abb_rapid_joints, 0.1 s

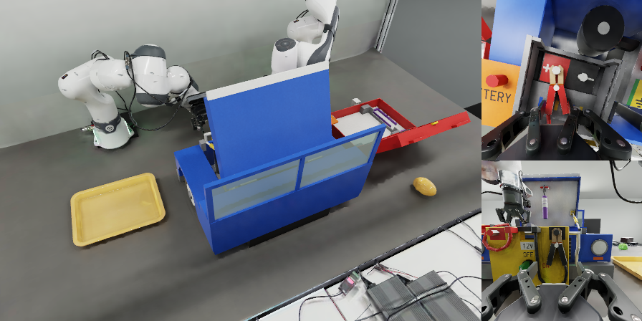R joints 27 69 58 -138 -127 40 156, 254 -108 120, 100 1 1, 1 -100 1, 84. L joints 0 21 -47 -112 21 126 -73, 449 110 207, 4 1 -100, 28 -96 0, 52. Camera 1335 -459 1077, -64 29 -71, 41 91 0
T_ROB_R: MoveAbsJ [27.3,68.6,58.2,-137.8,-127.4,39.6,155.8], vmax, fine, tool0;
T_ROB_R: g_MoveTo 84.4;
T_ROB_L: MoveAbsJ [0.5,21.0,-46.9,-111.7,20.8,125.7,-73.0], vmax, fine, tool0;
T_ROB_L: g_MoveTo 51.5;

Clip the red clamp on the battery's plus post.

T_ROB_R: g_MoveTo 85.0;
T_ROB_L: MoveAbsJ [0.6,20.6,-47.1,-111.9,20.4,125.6,-72.9], vmax, fine, tool0;
T_ROB_L: g_MoveTo 76.0;
